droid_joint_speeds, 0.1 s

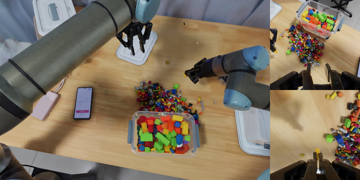R joints 83 -74 115 -144 -62 -70, 588 -165 109, 25 45 -86, -91 40 -6, 6. L joints 60 -65 67 -81 -112 -61, 553 68 273, -35 -23 -91, -56 83 0, 33. Camera 151 3 804, 41 8 -91, 17 -98 0

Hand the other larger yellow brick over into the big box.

[0.23, -0.18, 0.41, -0.98, 0.18, 0.92, 1.00, 0.00, 0.00, 0.00, 0.00, 0.00, 0.00, 0.61]
